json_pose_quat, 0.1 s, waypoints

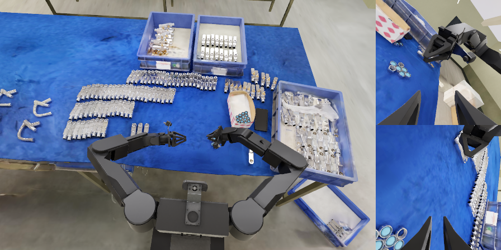R 465 -76 143, 18 79 -59, 49 44 75, 15. L 431 68 166, 10 -99 -2, -70 -8 70, 44. Camera -111 19 1220, 52 3 -86, 7 -100 1
{"right": {"position": [0.465, -0.076, 0.143], "rotation": [0.039, -0.269, -0.849, -0.453], "gripper": 0.015}, "left": {"position": [0.431, 0.068, 0.166], "rotation": [0.633, 0.671, -0.240, 0.302], "gripper": 0.044}}

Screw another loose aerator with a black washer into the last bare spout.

{"right": {"position": [0.496, -0.151, 0.117], "rotation": [-0.062, -0.142, -0.939, -0.307], "gripper": 0.032}, "left": {"position": [0.432, 0.068, 0.167], "rotation": [0.633, 0.672, -0.243, 0.299]}}
